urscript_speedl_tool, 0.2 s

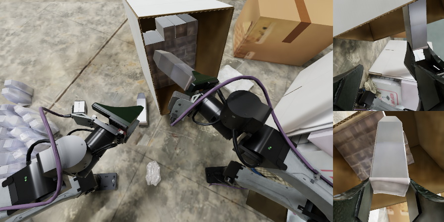R 83 354 241, -58 18 79, 27 -88 40, 49. L -82 389 138, 43 25 87, 27 -95 13, 87. Camera 728, 2 93 37, 100 -3 0

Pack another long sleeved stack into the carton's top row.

speedl(in_tool([0.013, 0.010, 0.142, -0.08, -0.24, 0.39]), a=5) # right
rq_move(234) # right
speedl(in_tool([0.033, -0.112, 0.066, 0.25, 0.00, 0.47]), a=5) # left
rq_move(0) # left
